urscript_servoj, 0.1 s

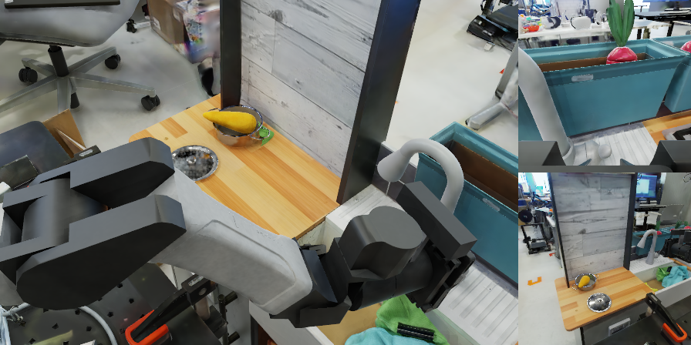R joints -23 172 120 38 -11 -2, 661 -250 77, 95 -21 -23, -22 -98 -1, 31. Camera 238 -378 626, 43 56 -71, 79 -61 0
servoj([-0.4030, 2.9954, 2.1024, 0.6559, -0.1838, -0.0278])
rq_move(148)

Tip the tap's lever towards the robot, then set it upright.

servoj([-0.4021, 2.9958, 2.1912, 0.4986, -0.1988, -0.0295])
rq_move(145)
